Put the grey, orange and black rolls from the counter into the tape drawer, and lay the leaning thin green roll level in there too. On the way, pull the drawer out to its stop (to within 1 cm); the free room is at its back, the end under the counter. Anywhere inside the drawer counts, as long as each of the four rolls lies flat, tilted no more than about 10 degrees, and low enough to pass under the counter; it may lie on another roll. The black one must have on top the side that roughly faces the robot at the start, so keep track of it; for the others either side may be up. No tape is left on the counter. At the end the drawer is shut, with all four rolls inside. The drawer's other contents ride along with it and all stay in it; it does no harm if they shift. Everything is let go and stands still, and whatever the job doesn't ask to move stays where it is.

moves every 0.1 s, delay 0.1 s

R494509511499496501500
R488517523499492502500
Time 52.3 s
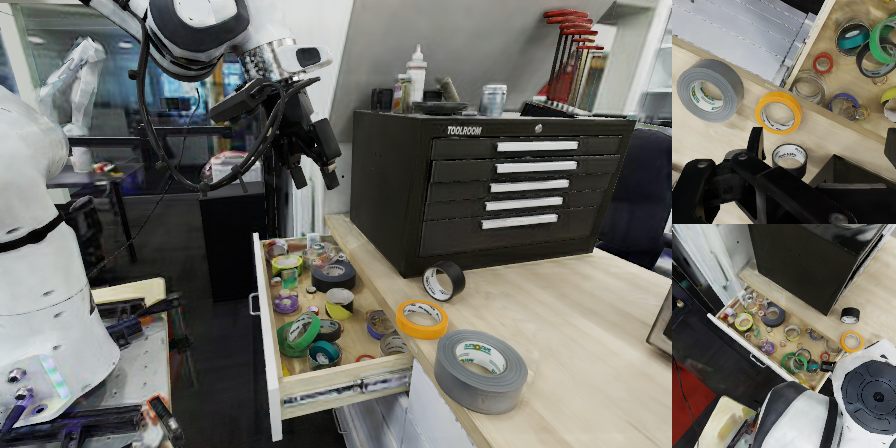C520 R493534383533594501440520577083e369436337

R477532543497485504500
R469544558497480505500
R464553568497476506494
R462557572497475507494
R462558573497474507493
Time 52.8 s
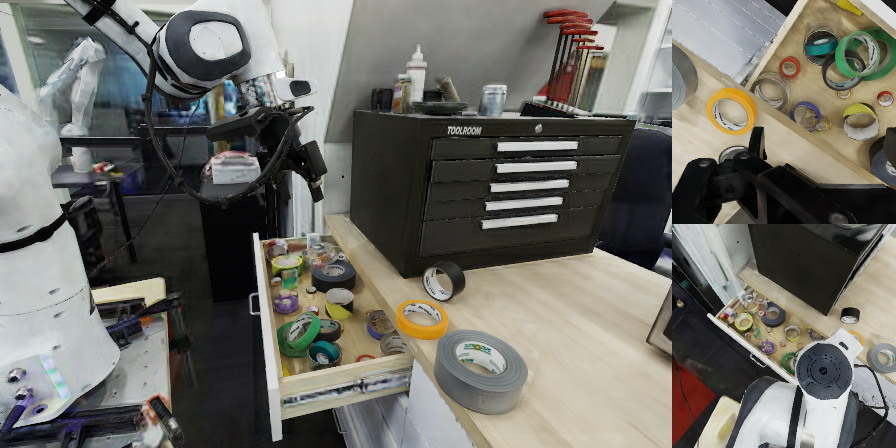C520 R482547402527596503423520560077e378434340

R463558574497474508500
R464558574497474508495
R466557576496475508500
R468555575496476508495
R470554573496476508500
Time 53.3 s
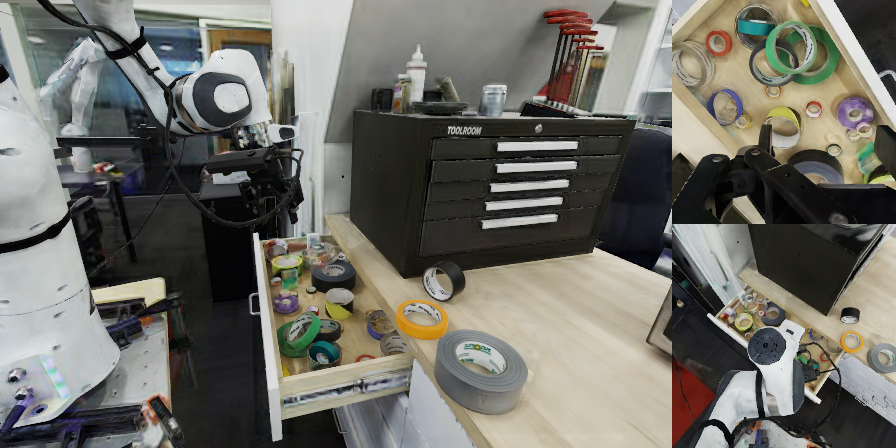C520 R466567428518598505407516532071e397431354

R473553571497476507500
R474552569497476507500
R474552568497477507495
R473552569497477506495
R472553569497477506494
